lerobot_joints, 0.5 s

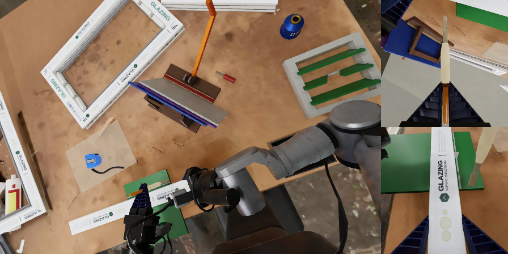R joints -48 -31 78 -121 -33 52 -79, 178 136 20, 3 71 -70, 100 -5 0, 53. L joints 5 91 -77 -143 92 -63 -59, 240 225 136, 87 -33 -37, 17 90 -40, 11. Camera 258 -78 692, 16 17 -97, -39 -89 -22
{"right_j1.pos": -47.5, "right_j2.pos": -31.5, "right_j3.pos": 77.8, "right_j4.pos": -121.4, "right_j5.pos": -33.1, "right_j6.pos": 51.7, "right_j7.pos": -78.6, "right_grip.pos": 51, "left_j1.pos": 5.3, "left_j2.pos": 90.7, "left_j3.pos": -76.9, "left_j4.pos": -142.8, "left_j5.pos": 91.6, "left_j6.pos": -62.6, "left_j7.pos": -59.1, "left_grip.pos": 10}

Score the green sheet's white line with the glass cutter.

{"right_j1.pos": -47.6, "right_j2.pos": -31.6, "right_j3.pos": 77.7, "right_j4.pos": -121.7, "right_j5.pos": -33.1, "right_j6.pos": 51.8, "right_j7.pos": -78.5, "right_grip.pos": 72, "left_j1.pos": -4.4, "left_j2.pos": 96.6, "left_j3.pos": -73.2, "left_j4.pos": -134.0, "left_j5.pos": 76.9, "left_j6.pos": -49.3, "left_j7.pos": -71.9, "left_grip.pos": 0}
